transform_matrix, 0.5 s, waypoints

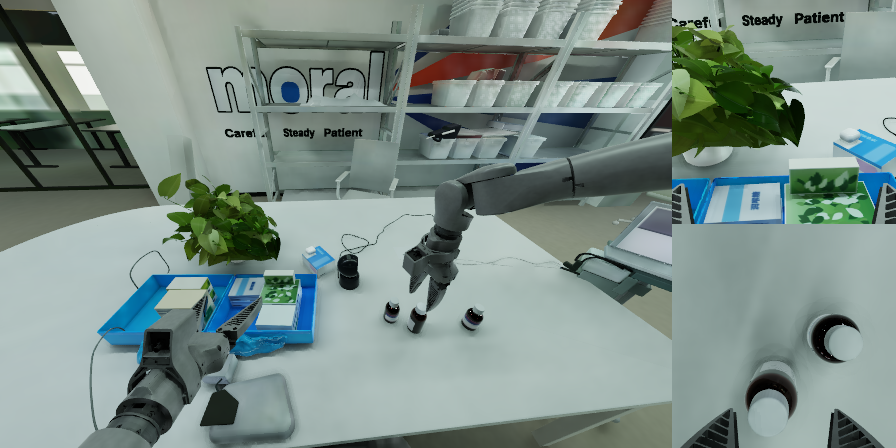R 432 -236 139, -1 0 -100, 92 38 0, 60. L 354 265 231, 95 1 -33, 0 -100 -3, 119. Base. Camera 49 24 657, 83 -1 -55, 0 -100 1
right matrix: -0.382 0.924 -0.006 0.432 0.924 0.382 0.003 -0.236 0.005 -0.004 -1.000 0.139; gripper: 0.060
left matrix: 0.326 0.001 0.945 0.354 -0.029 -1.000 0.011 0.265 0.945 -0.031 -0.326 0.231; gripper: 0.119
base: 0.000 0.000 0.000

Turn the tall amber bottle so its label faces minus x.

right matrix: -0.357 0.934 -0.002 0.432 0.934 0.357 0.003 -0.239 0.004 0.000 -1.000 0.140
left matrix: 0.324 0.001 0.946 0.354 -0.029 -1.000 0.011 0.265 0.946 -0.031 -0.324 0.232
